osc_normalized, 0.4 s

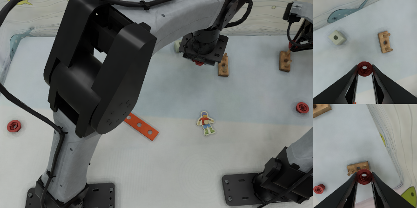R 381 -400 68, 10 19 -98, 88 -48 -1, 33. L 333 -107 78, 19 -15 -97, -41 -91 6, 33. Camera -8 50 574, 40 -5 -92, -7 -100 3

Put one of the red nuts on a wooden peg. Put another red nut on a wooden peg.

[0.000, 0.000, 0.000, 0.000, 0.000, 0.000, 0.54, 0.002, -0.262, 0.004, -0.010, 0.001, -0.074, 0.48]
